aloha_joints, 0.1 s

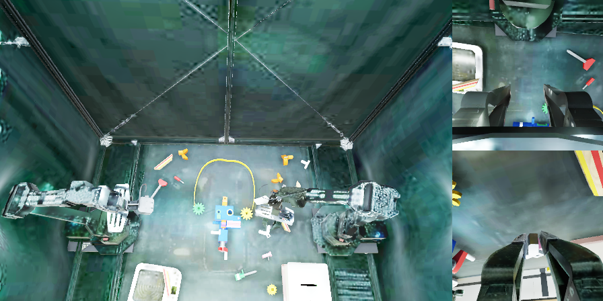R joints -18 -2 43 29 53 70, 1 -178 68, -37 9 -93, -26 -96 1, 10. L joints -3 -44 26 1 102 -4, 1 336 276, 1 -8 -100, 100 2 1, 40. Camera -226 20 1231, 44 -2 -90, 1 -100 2
[-0.054, -0.764, 0.461, 0.014, 1.786, -0.075, 0.77, -0.318, -0.041, 0.745, 0.509, 0.924, 1.214, 0.20]

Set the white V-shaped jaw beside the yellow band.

[-0.054, -0.764, 0.461, 0.014, 1.786, -0.075, 0.78, -0.402, 0.029, 0.632, 0.508, 0.942, 1.264, 0.00]
